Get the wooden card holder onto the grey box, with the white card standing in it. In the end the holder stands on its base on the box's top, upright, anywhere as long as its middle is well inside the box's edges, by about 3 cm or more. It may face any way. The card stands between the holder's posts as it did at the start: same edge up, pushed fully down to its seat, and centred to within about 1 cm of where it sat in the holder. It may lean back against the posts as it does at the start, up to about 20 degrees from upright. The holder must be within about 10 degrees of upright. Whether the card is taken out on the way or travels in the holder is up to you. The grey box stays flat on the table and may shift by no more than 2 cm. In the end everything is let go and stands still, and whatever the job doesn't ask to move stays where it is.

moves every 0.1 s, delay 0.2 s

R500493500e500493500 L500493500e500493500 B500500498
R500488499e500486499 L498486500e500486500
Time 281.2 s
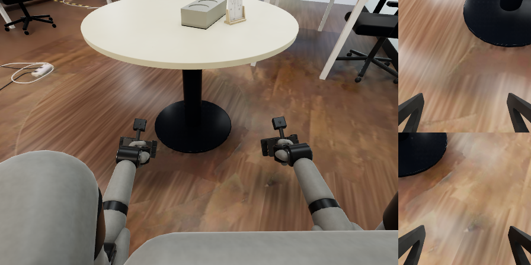C546 R583655384509566575598481505089e576602266 L443656381486566574598519501089e457602264

R500482499e500480499 L498480500e500480500
R500480499e500479499 L498478500e500478500
R499480499e500478499 L498478499e499478500
R499480499e500478499 L498477500e499478500
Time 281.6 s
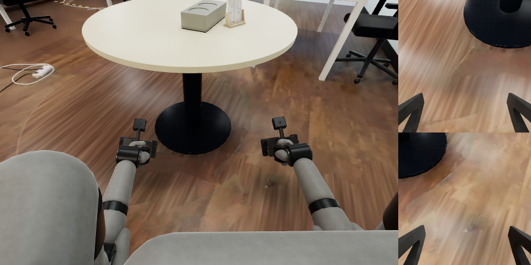C546 R583655384509566575598481505089e576603266 L443656381486566574598519501089e457603264

R500480499e500478499 L498478500e500478500
R501480499e500478499 L498478500e500478500
R500480499e500478499 L498477500e500478500
R500479499e500478499 L498478500e500478500
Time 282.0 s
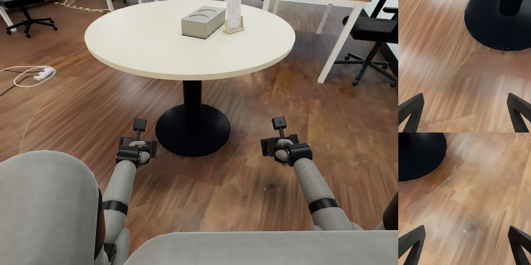C546 R583655384509566575598481505089e576603266 L443656381486566574598519501089e457603264

R500479499e500478499 L499478500e500478500
R500480499e500478499 L498477500e500478500
R500480499e500478499 L498478500e500478500
R500480498e500478499 L498478500e500478500
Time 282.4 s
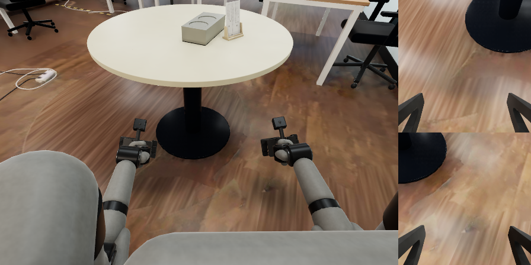C546 R583655384509566575598481505089e576603266 L443656381486566574598519501089e457603264

R500480499e500478499 L498477500e499478500
R499480499e500478499 L497478499e499478500
R500480499e500478499 L498478500e500478500
R500479499e500478499 L499477500e500478500
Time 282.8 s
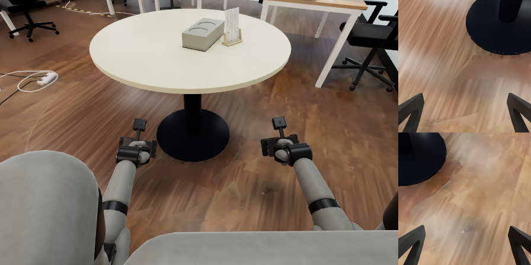C546 R583655384509566575598481505089e576603266 L443656381486566574598519501089e457603264

R500480499e500478499 L498477500e500478500
R500480499e500478499 L498478500e500478500
R500480499e500478499 L498478499e500478500
R499480499e500478499 L498477500e499478500
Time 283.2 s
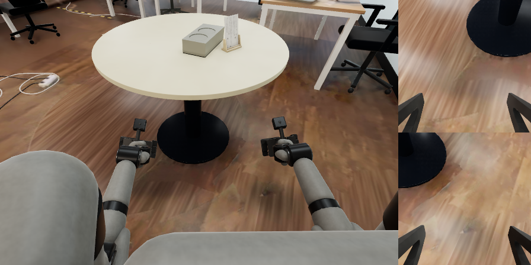C546 R583655384509566575598481505089e576603266 L443656381486566574598519501089e457603264

R500480499e500478499 L498478500e500478500
R500479499e501478499 L498478500e500478500
R500479499e500478499 L498477500e500478500
R500480499e500478499 L498477500e500478500
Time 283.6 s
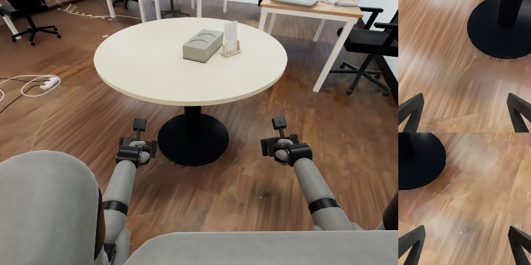C546 R583655384509566575598481505089e576603266 L443656381486566574598519501089e457603264

R500480499e500478499 L498478500e500478500
R500480498e500478499 L498478499e500478500
R500480499e500478499 L498478500e499478500
R500480499e500478499 L498478499e499478500
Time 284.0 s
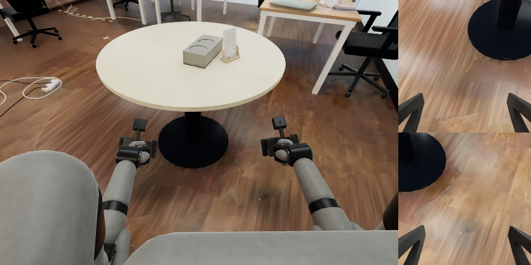C546 R583655384509566575598481505089e576603266 L443656381486566574598519501089e457603264

R500480499e500478499 L498478500e500478500
R500480499e500478499 L498478500e500478500
R500480499e500478499 L498477500e500478500
R500479499e500478499 L498477500e500478500
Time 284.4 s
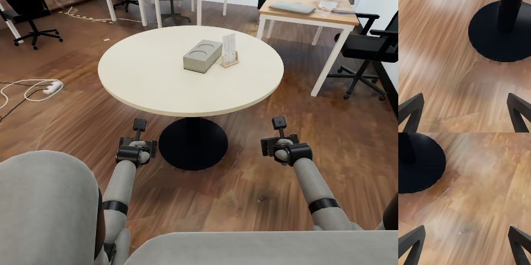C546 R583655384509566575598481505089e576603266 L443656381486566574598519501089e457603264

R500479499e500478499 L498477500e500478500
R500479499e500478499 L498478500e500478500
R499479499e500478499 L498478499e500478500
R500482499e500481499 L498480500e499481500
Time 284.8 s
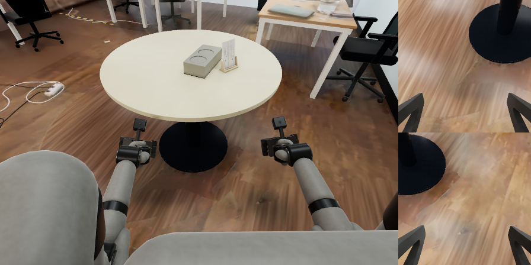C546 R583655384509566575598481505089e576603266 L443656381486566574598519501089e457603264

R500489499e500488500 L498488500e499488500
R499495500e499493500 L498495500e500493500
R501500499e499495500 L498499499e501495500
Re499496500 L499499499e501496500
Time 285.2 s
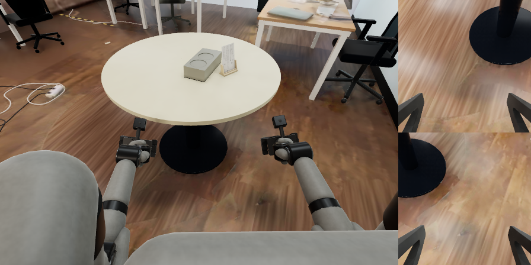C546 R582653385509565575598481505089e576603266 L443655381486566574598519501089e457603264

R500501498e499496500 L499499499e501496500
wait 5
R497483495504494504500 L499480497
R494466490508489507500 L499461495
R496458487510486508500 L500450495
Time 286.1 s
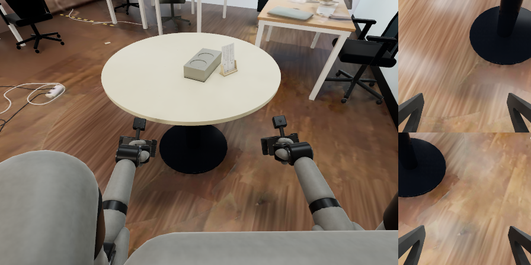C546 R581652384506564576598483507089e578603263 L443654380486567573598519501089e456603263

R499461486510486507500 L497451494
R496461486510486508500 L497455492
R493460486510486508500 L497456492
R494459487510486508500 L497454493e499498503
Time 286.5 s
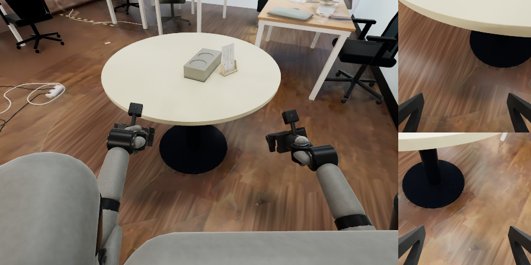C546 R579635379483552583597493524089e586603253 L444633378487566574598519501089e453602262

R494459486510485508500 L497452494e499496506
R494459486510485508500 L499449496
R493458486511486508500 L501448497
R495475492507492505500 L501467500
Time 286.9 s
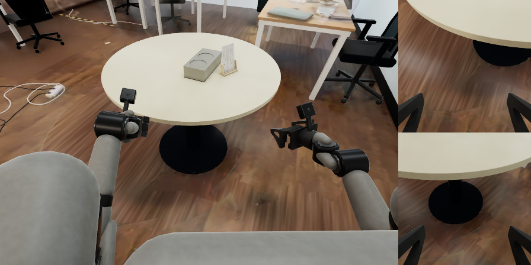C546 R577618373460537584590500543089e591602246 L442616374484567573598521502089e451601263

R499492497502497501500 L500487502
hold
L500503499
R499498500 L500503499
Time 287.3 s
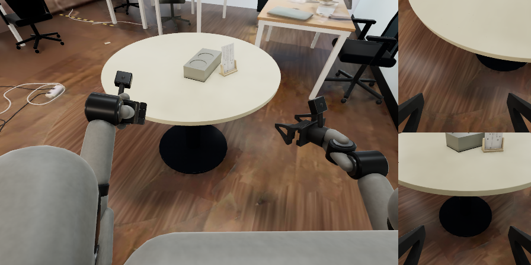C546 R576612371454531583587500549089e593601243 L443606375485565575598521502089e450600265

R499498500 L499502499
hold
B505500502
B510499503
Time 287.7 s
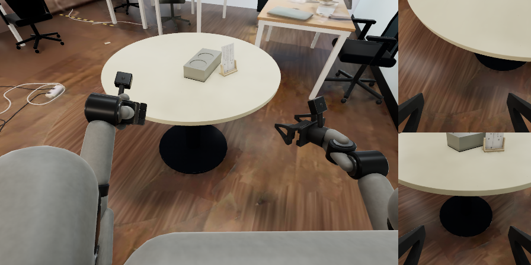C546 R576612371453531583587501549089e593601243 L443606375485565574598520502089e450600266

B515499504
B518498504
B519498504
B519498505
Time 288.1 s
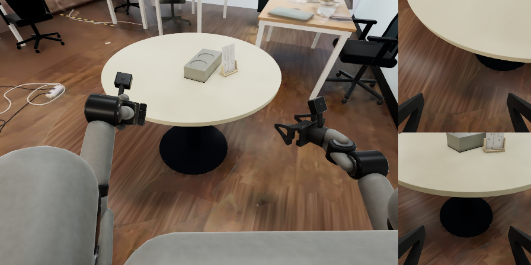C546 R576612371453531583587501549089e593601243 L443607375485566574598520502089e450600265

B519498505
B519498504
B519497504
B519497504
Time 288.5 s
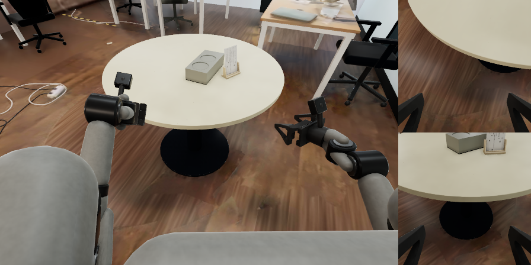C546 R576612371453531583587501549089e593601243 L443607375485566574598520502089e450600265

B519497505
B519498505
B519498505
B519498504
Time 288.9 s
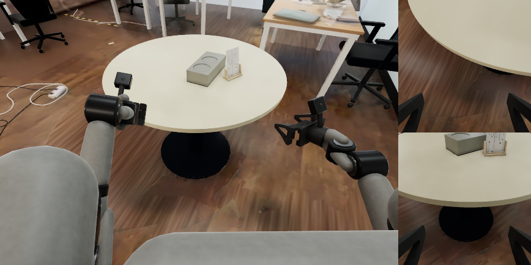C546 R576612371453531583587501549089e593601243 L443607375485566574598520502089e450600265

B519497504
B519497504
B519497505
B519498505
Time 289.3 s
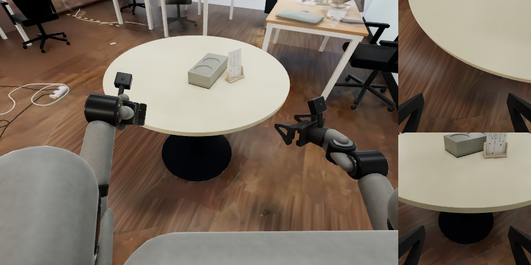C546 R576612371453531583587501549089e593601243 L443607375485566574598520502089e450600265

B519498505
B519498505
B519498504
B519497504
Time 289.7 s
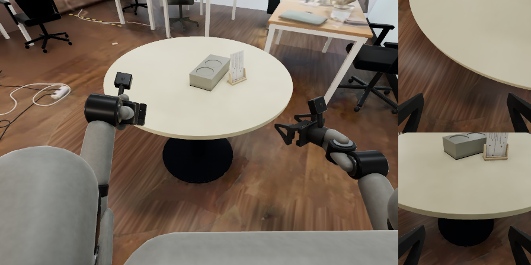C546 R576612371453531583587501549089e593601243 L443607375485566574598520502089e450600265

B519497504
B519497504
B519498505
B519498505
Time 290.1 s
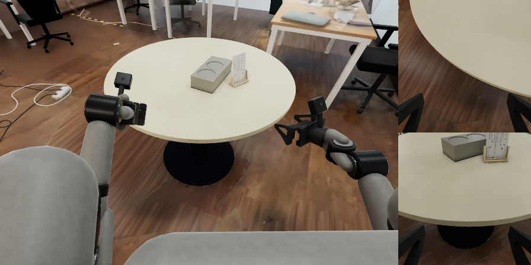C546 R576612371453531583587501549089e593601243 L443607375485566574598520502089e450600265

B519498505
B519498504
B519497504
B519497504
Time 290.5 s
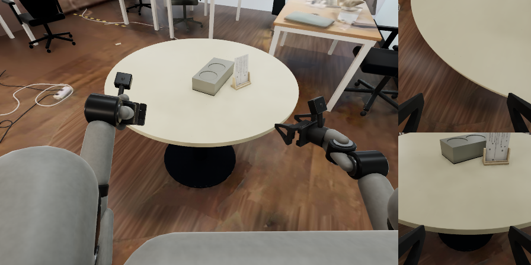C546 R576612371453531583587501549089e593601243 L443607375485566574598520502089e450600265

B519497505
B519498505
B519498505
B518498504
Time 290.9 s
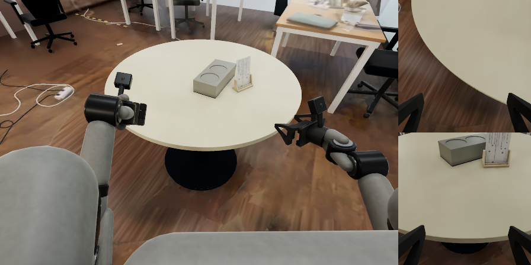C546 R576612371453531583587501549089e593601243 L443607375485566574598520502089e450600265

B518498504
B518498504
B519498504
B519497505
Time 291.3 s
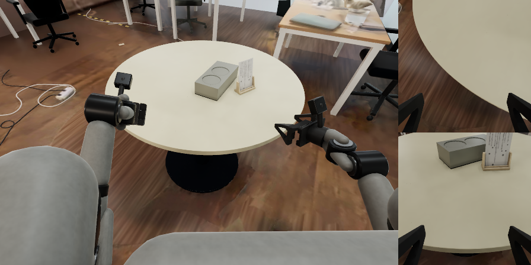C546 R576612371453531583587501549089e593601243 L443607375485566574598520502089e450600265

B519497505
B519497505
B519498505
B519498504
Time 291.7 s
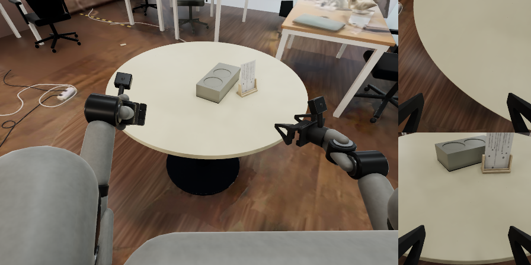C546 R576612371453531583587501549089e593601243 L443607375485566574598520502089e450600265

B519498504
B519498504
B519498504
B519498505
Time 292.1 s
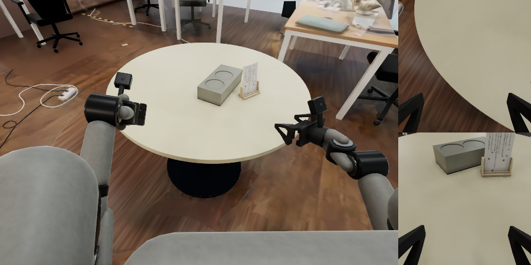C546 R576612371453531583587501549089e593601243 L443607375485566574598520502089e450600265

B519498505
B519498504
B519498504
B519498505
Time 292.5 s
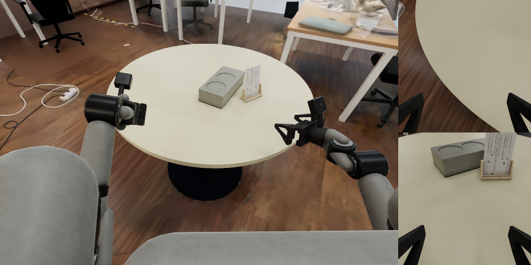C546 R576612371453531583587501549089e593601243 L443607375485566574598520502089e450600265

B519498504
B519499504
B519499505
B519499505
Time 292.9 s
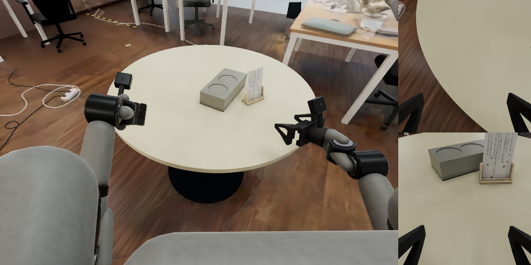C546 R576612371453531583587501549089e593601243 L443607375485566574598520502089e450600265

B519499505
B519499504
B519499504
B519499504
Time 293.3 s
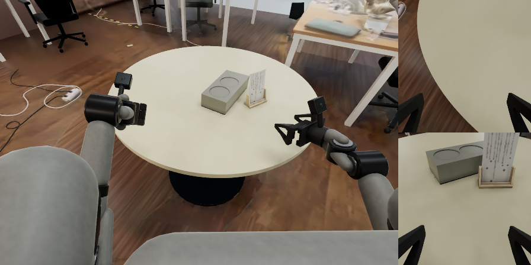C546 R576612371453531583587501549089e593601243 L443607375485566574598520502089e450600265

B519499505
B519499505
B519499505
B519499504
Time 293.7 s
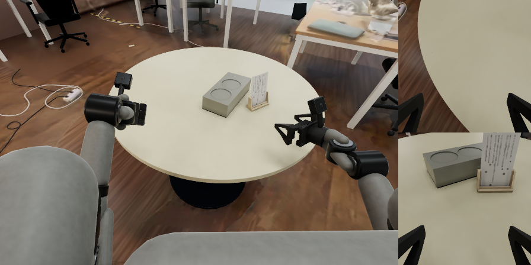C546 R576612371453531583587501549089e593601243 L443607375485566574598520502089e450600265

B519499504
B519500504
B519500505
B519500505
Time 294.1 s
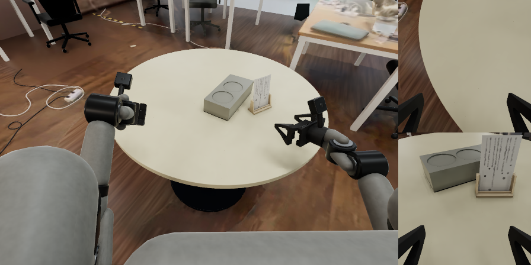C546 R576612371453531583587501549089e593601243 L443607375485566574598520502089e450600265

B519499505
B519499504
B519499504
B520499504
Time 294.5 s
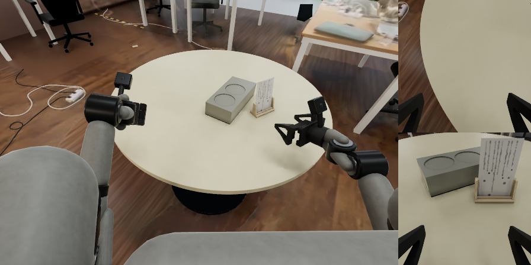C546 R576612371453531583587501549089e593601243 L443607375485566574598520502089e450600265

B520499504
B520499505
B519499505
B514500503
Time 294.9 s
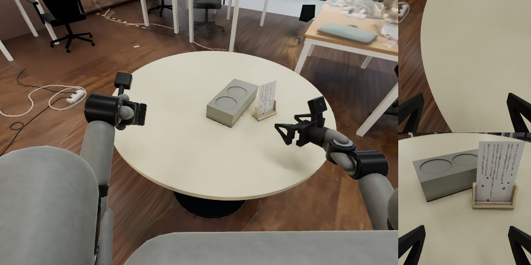C546 R576612371453531583587501549089e593601243 L443607375485566574598520502089e450600265

B509500502
hold
hold
hold
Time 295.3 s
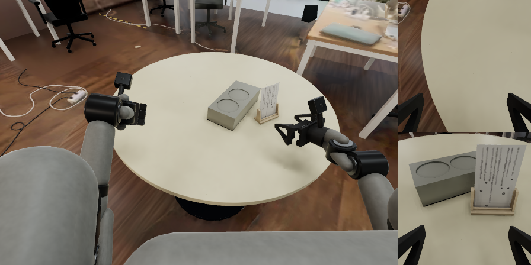C546 R576612371453531583587501549089e593601243 L443607375485566574598520502089e450600265

hold
R497510510500501500460
R493520520500501500460
R494517517500501500460
R497510518502502500466
